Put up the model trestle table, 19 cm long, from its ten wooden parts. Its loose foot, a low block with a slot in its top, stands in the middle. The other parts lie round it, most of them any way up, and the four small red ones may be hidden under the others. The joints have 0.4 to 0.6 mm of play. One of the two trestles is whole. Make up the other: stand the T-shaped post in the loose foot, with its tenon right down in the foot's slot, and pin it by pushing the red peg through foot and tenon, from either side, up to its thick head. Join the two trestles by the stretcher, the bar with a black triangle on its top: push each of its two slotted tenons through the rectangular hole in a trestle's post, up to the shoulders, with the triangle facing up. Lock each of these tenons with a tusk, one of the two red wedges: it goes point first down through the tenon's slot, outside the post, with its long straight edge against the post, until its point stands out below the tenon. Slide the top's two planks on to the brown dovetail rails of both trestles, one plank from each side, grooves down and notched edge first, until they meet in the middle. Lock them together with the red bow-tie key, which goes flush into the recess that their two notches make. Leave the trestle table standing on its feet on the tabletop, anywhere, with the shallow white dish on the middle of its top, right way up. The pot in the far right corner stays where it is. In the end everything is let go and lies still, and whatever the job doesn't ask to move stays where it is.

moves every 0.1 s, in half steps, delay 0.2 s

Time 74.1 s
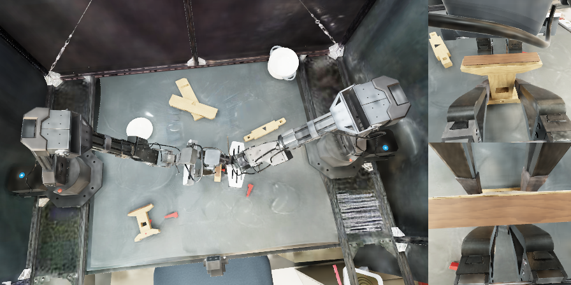C571 R511729298467594504507498600008 L504716299594533493493499400034

L498504498
R500500500 L498504498
R500500500 L498504498
R498500500 L498504500
R496500499
R490500501 L498504500
R486500500 L498504500
R486500500 L498504500
R486500500 L498504500
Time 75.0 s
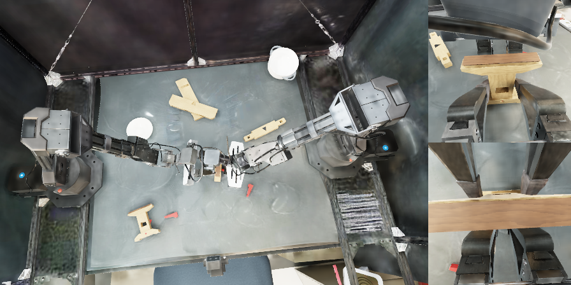C571 R510729298467594504507498600008 L504716299594533493493499400034

R488500500 L498504500
R490500501 L498504498
R500500500 L498504498
L498504500
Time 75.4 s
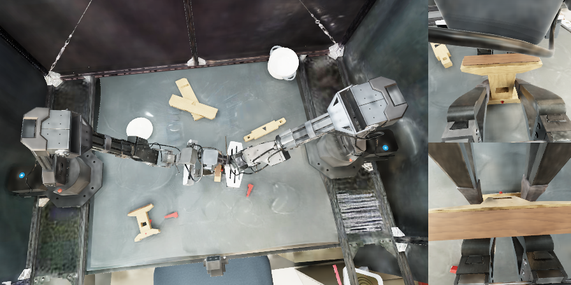C571 R509730298467594504507498600008 L504716299594533493493499400034

L498504500
hold
L500502500
L502498498
R498500500500500500517 L500500498500500500523
R498500500500500500517 L500500498500500500523
R498500500500500500513 L500500498500500500520
L502492500
L502490498
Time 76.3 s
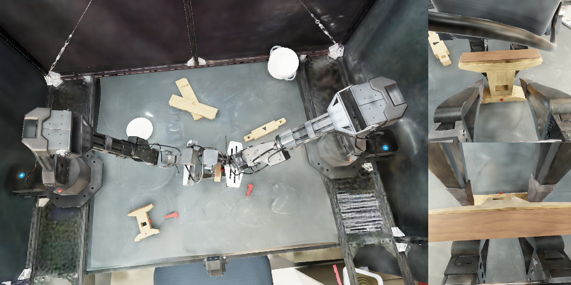C571 R509730298467594504507498600022 L504717298594535493493499400053

L502490498
L504490501
R502492498 L494490501
R506486499 L487488506
R512466500 L469480508
R520448501500496502500 L452478510
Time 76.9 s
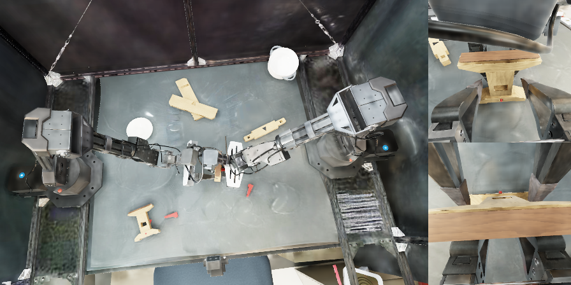C571 R509730298468595505507498600023 L503717298594534493493499400055

R541442512500488502531 L441474504494496501507
R558444522500484500531 L433476501489492505507
R551456523498488500518 L445480501489492507500
R556464530498486500500 L448484493487490508500
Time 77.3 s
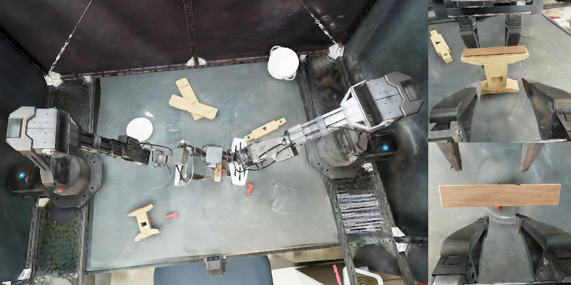C571 R514722300467594503502497600043 L496713297594534492493497400060

R566470533498482500500 L445488486482488512500
R571470538498480500500 L442486478480488513500
R553480527498488500500 L458490484484492510500
R553484527498488502500 L459494486483490510500
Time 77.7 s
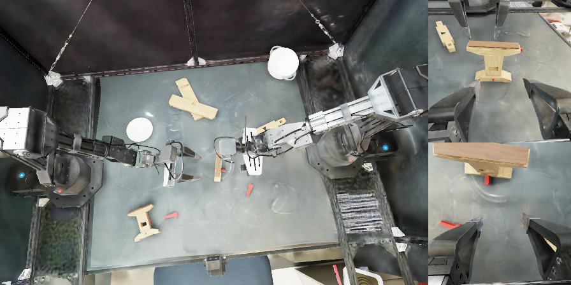C571 R523715305467594500490497599053 L488709296593538495499489401062

R560484535497482504500 L454496484480488511500
R569482544497482506500 L447492476476488513500
R552490531497490504500 L460498484482490512500
R550496531497490506500 L462500485482490512500
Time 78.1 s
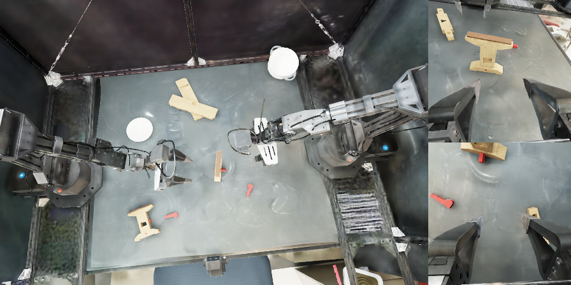C571 R532711312464593496479496598053 L481706293591541496506478403062

R557502538497484508500 L458500482478488511500
R563500553497486510500 L450498479476488513500
R546504535495494505500 L464502485483492510500
R539514536493494507500 L466506485482492512500
